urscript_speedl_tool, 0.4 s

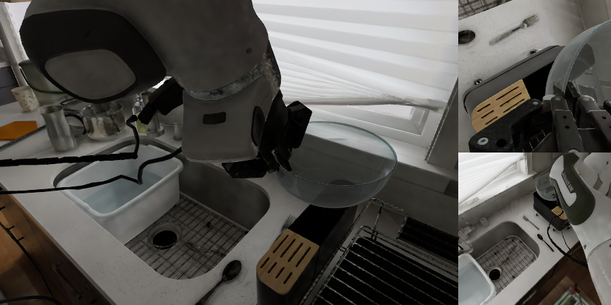R 70 237 343, 36 84 40, 78 -51 35, 5. Camera 563, -1 52 85, 100 2 0

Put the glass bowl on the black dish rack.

speedl(in_tool([-0.222, 0.135, 0.047, -0.08, -0.26, 0.44]), a=5)
rq_move(255)
